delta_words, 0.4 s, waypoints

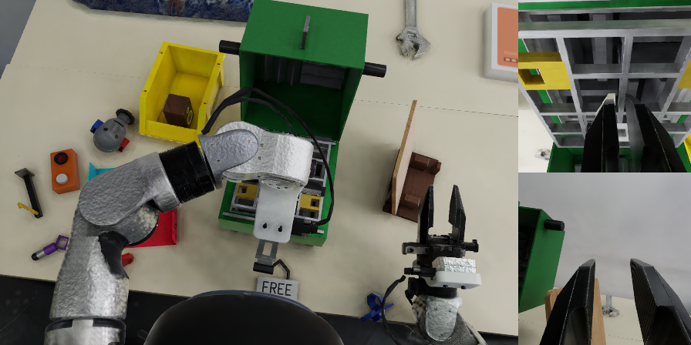R 243 507 188, 0 -53 85, 98 -15 -9, 22. L 33 568 233, 5 97 24, -98 0 20, 4. Camera 683, 0 92 40, 100 0 0

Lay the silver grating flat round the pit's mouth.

R tipaway 0 open 1 L left 3 down 6 tipnear 1 tipleft 2 close 4
